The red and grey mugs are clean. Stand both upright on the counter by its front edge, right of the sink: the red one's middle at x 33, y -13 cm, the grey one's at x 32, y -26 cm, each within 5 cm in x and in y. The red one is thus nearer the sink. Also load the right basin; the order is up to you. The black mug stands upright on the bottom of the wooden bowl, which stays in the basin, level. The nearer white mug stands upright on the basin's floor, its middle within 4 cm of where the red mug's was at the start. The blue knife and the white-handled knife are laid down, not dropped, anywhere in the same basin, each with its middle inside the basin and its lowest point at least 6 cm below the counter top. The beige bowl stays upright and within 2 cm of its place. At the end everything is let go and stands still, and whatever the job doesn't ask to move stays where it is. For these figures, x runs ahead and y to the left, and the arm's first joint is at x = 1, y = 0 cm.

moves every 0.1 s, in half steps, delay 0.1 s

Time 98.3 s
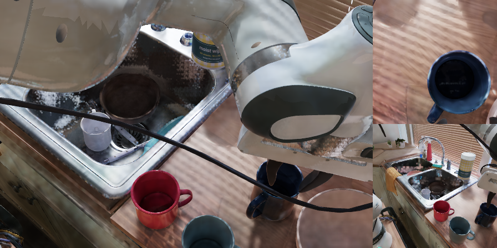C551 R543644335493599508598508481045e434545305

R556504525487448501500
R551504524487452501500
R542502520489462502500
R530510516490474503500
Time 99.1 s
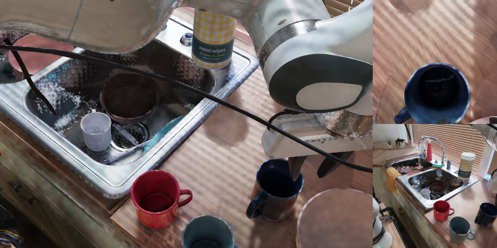C551 R552647340494600502599506516045e441550320

R514520508493492503500
R514518508494494501500
R514514508494496501500
R515510506493496500500
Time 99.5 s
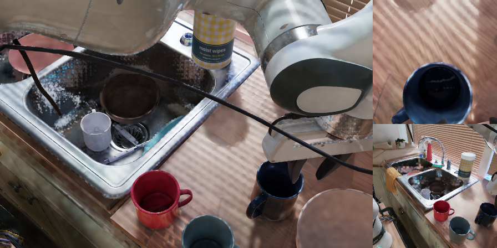C551 R552649340493600501598507518045e442551321

R515506506493498500500
R515506506493498500500
R515506506493498500500
R514506505493498500500
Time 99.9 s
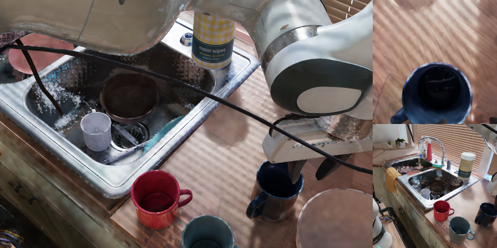C551 R552649340493600501598507519045e442552322

R512506504
R508504503
hold
hold
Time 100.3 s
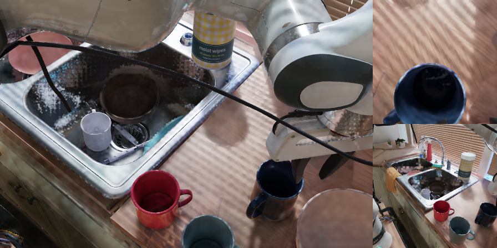C551 R554650341493600498598507520045e443553324

R494496498
R494494498
R494494498
R496496499
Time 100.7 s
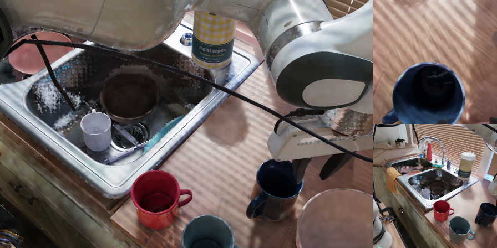C551 R554650341493600497598508520045e444554325

R494496501
R494496501
R494496501
R492510521
R493526541
R492542546
R495558538
R503562520
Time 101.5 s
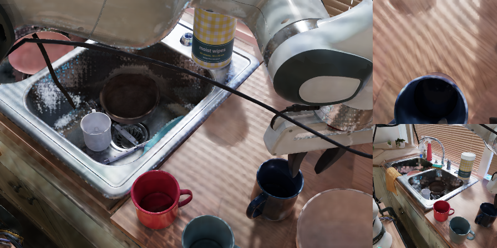C551 R552652346491600499597509521045e444554326

R509562504
R514548498498504496500
R513534495498504496500
R515522496
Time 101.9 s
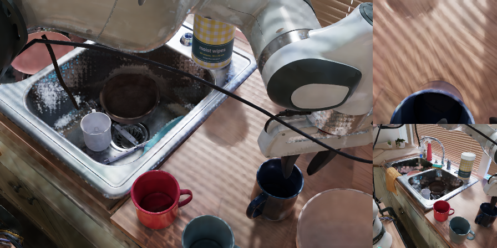C551 R551658348490600499597510521045e445555328

R514518498
R513516499
R513516499
R510516500498502496460
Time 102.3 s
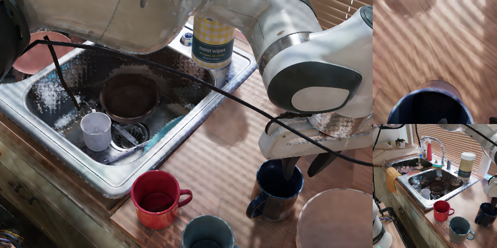C551 R552658347491600499597509520045e445556328

R507514497500502497460
R504510498498502499468
R501504498498500499487
R500502500500500500494
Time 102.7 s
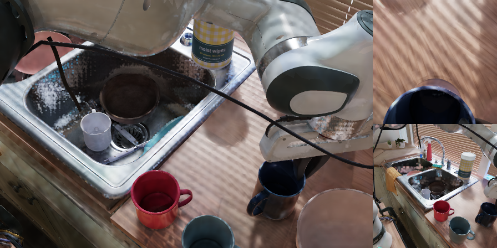C551 R553660347492600499598508520006e445556329

R500502500500500500494
R500502500500500500494
R498478499
R497452498
R494428498
R492402497
R489408495
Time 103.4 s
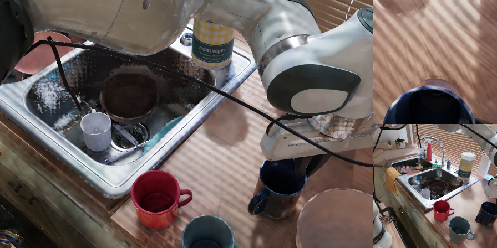C551 R554658348493600499598507520006e445556328

R483422493
R480442490
R481458489
R481464489
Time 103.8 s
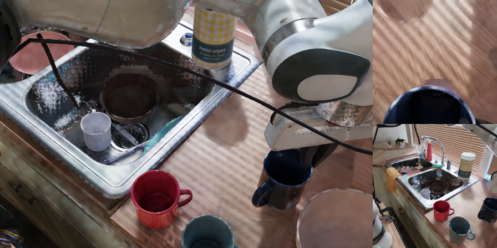C551 R554652348494600500598506520006e444554326

R481466492
R485468494
R488472499
R493482500
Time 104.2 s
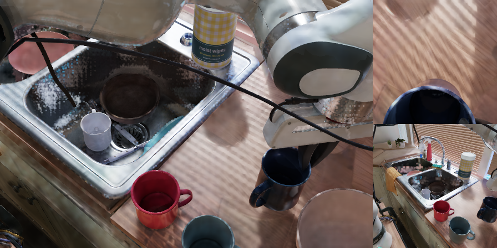C551 R553649347492600499598508520006e443553325

R497494500
hold
R502508501
R502510501
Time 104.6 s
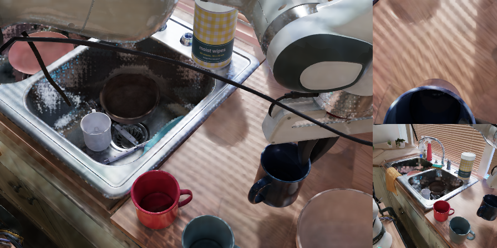C551 R552646347492600499598508520006e442552323

R500510500
R503510500
R503508500
R506506499
R507504500
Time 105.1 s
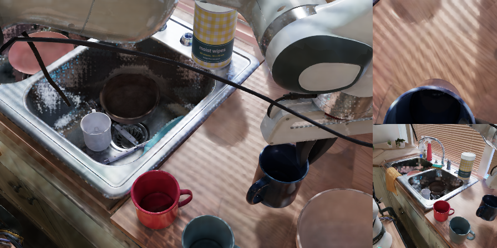C551 R551647347492600499598508520006e442552323

R507502500
R507502500
R507500500
R506498502
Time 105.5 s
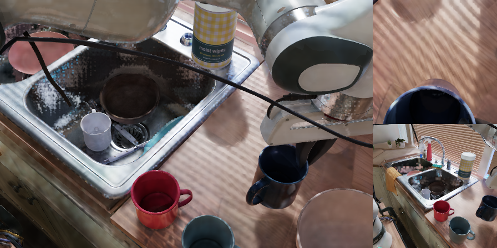C551 R551648347491600499598509520006e442552324

R506498502
R504498501
hold
hold
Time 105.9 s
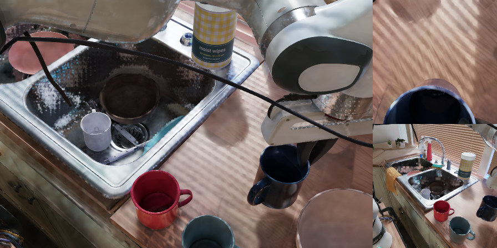C551 R552648347492600499598508520006e442552324

hold
R483500520500506500494
R465502542500510500494
R447504560500514500494
R432504572500516500494
R419504575503516500494
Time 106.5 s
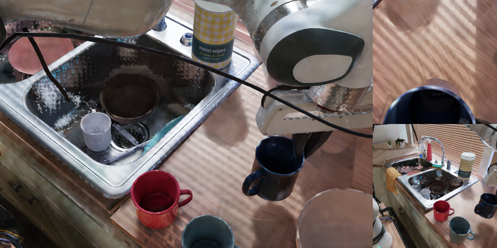C551 R550648352493600498599508514006e441552325

R414502572504516501494
R410498568507516500494
R409496565508516503494
R410496564508516503494
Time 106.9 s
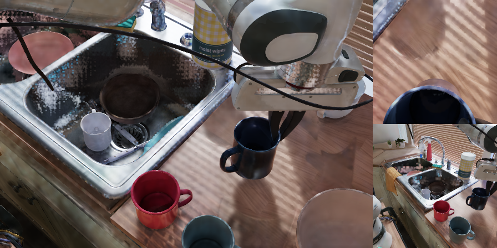C551 R541650364494600496600507505006e437551325

R410498564508516503494
R412500565506516502494
R412500565506516502494
R412500565506516502494
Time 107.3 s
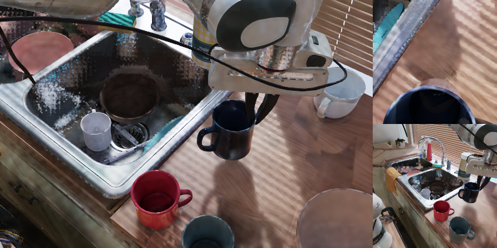C551 R532650374493600498600507495006e434549323

R412500565506518502494
R413498563506518502494
R413498561506516502494
R413498561506516502494
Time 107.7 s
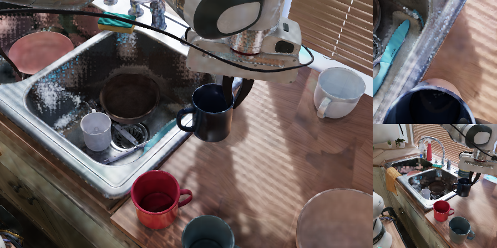C551 R522651386494600499599506485006e431548322

R414498562506516502494
R414498562506516502494
R415498560506516502494
R415498560504516501494
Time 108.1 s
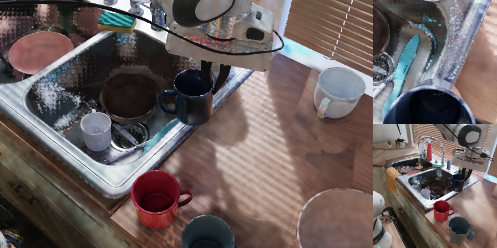C551 R512651396494600500597506476006e429547323

R417498558503516502494
R417498558503516502494
R418498560503516502494
R420500561503518502494
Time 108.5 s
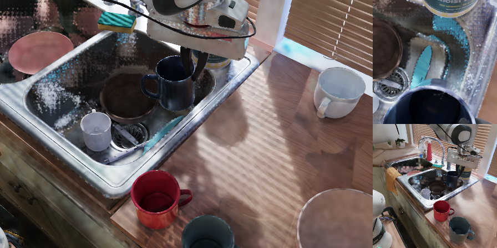C551 R502652407494600501594506468006e427547324

R423500563503518502494
R425502564503518502494
R428504567503518502494
R431510569503518502494
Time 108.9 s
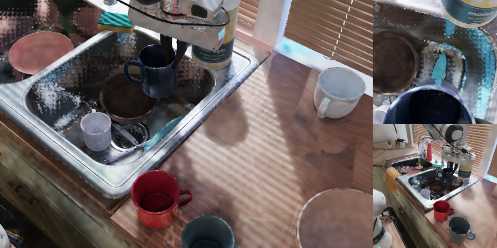C551 R492652416494600502591506459006e425548326

R433514573503518502494
R434524576503518502494
R434532576503518502494
R436542572503518502494
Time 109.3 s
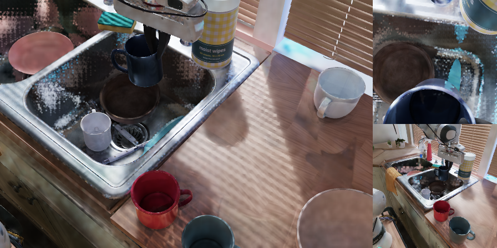C551 R483653426495600503587505451006e423549329

R440550570502518504494
R445558564502516504494
R450566560502514504494
R457574553502514504494
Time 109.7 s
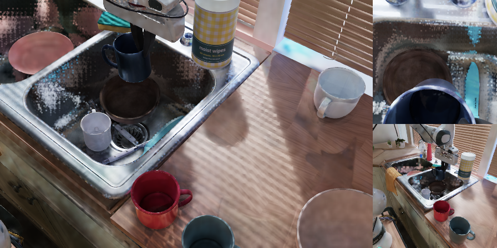C551 R474661435496600503583505444006e420552336

R462580547502512504494
R468586538503510502494
R472590532503508502494
R480592525503508502494
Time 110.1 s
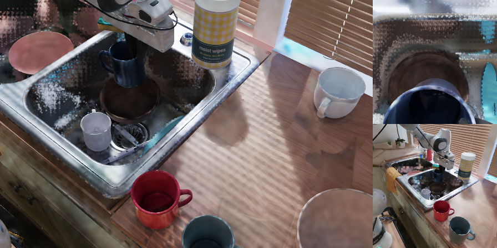C551 R469673441496600503580505440006e419557344

R484592518502506504494
R489592512502504504494
R494588508502504504494
R498564506504502505494
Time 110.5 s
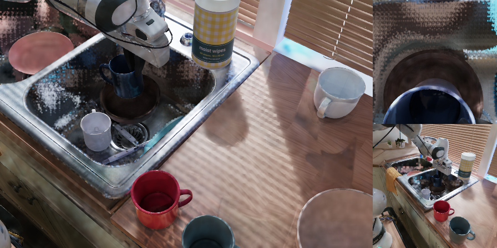C551 R467687443496600503579504438006e418562351

R501554506504502505494
R500544507504500505494
R498538506507498505494
R497532505507498505494
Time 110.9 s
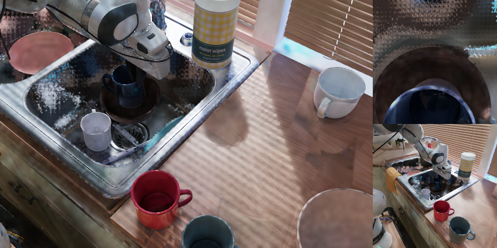C551 R467696443497600502578504437006e419566355

R498528503505498503494
R496524502504498505494
R496522502504498505494
R498520503504498505494
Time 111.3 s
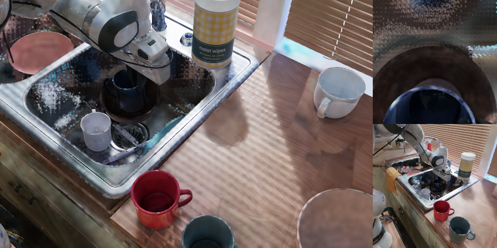C551 R467700443497600503578504437006e420569357

R498520503504498505494
R498520503504498505494
R498516503505498503494
R498510503505498503494
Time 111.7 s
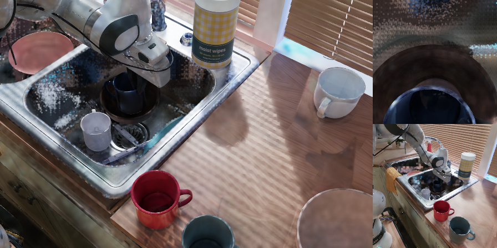C551 R467702443496600502578504437006e420570358

R496510502505498503494
R497510500504498505494
R496510499504498505494
R496510499504498505540
